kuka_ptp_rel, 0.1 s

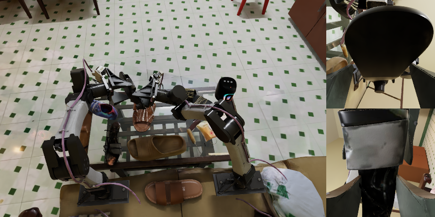R joints 40 126 77 69 -39 104, 339 144 262, 17 95 27, 4 27 -96, 47. L joints 5 90 70 -16 67 -53, 366 173 271, 39 -89 -23, 5 -23 97, 87. Camera -134 48 964, 50 -3 -87, -7 -100 -1

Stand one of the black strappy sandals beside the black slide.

R: GRIP(1.9)
L: PTP_REL {A1 2.31, A2 0.13, A3 2.16, A4 -8.61, A5 0.94, A6 7.04}
L: GRIP(87.0)
